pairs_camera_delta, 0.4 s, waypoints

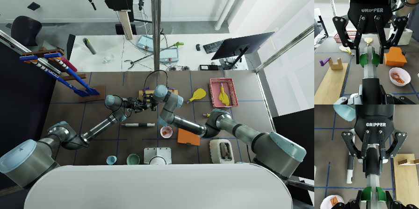R -42 11 1034, -22 31 93, 0 -95 32, 50. L -105 22 1067, 83 18 53, 0 95 -32, 37. Camera 1276, -1 -32 -95

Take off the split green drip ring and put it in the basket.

R: position x=+59 y=-12 z=-32 rotation rx=+0.0 ry=+0.0 rz=+0.0 grip=-40 | L: position x=+0 y=+0 z=+0 grip=-37
